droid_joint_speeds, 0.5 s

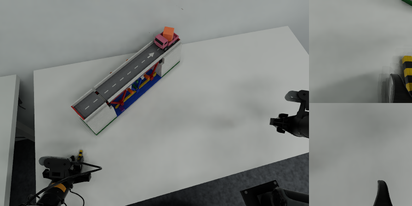R joints -26 63 -32 2 40 -3, 206 -395 126, 37 -17 -91, -42 -91 0, 44. L joints 16 103 -12 39 -49 -6, 289 277 17, 71 -27 -66, -33 -94 2, 25. Camera 98 54 740, 41 -11 -90, -26 -97 0

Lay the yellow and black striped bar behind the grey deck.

[0.00, 0.00, 0.00, 0.00, 0.00, 0.00, 0.56, -0.02, 0.10, 0.04, -0.11, -0.17, 0.13, 0.79]
